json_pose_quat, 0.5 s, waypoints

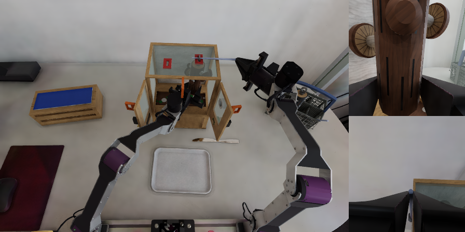R 537 -244 370, 82 57 -1, -1 -1 -100, 6. L 563 -106 200, 84 -54 -3, -54 -84 -1, 51. Camera 5 1 848, 52 -1 -85, -1 -100 1
{"right": {"position": [0.537, -0.244, 0.370], "rotation": [0.622, -0.631, 0.328, -0.328], "gripper": 0.006}, "left": {"position": [0.563, -0.106, 0.200], "rotation": [0.190, 0.687, -0.204, 0.671], "gripper": 0.051}}

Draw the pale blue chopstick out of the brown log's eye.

{"right": {"position": [0.510, -0.282, 0.374], "rotation": [0.622, -0.629, 0.330, -0.330], "gripper": 0.000}, "left": {"rotation": [0.194, 0.681, -0.201, 0.677], "gripper": 0.010}}
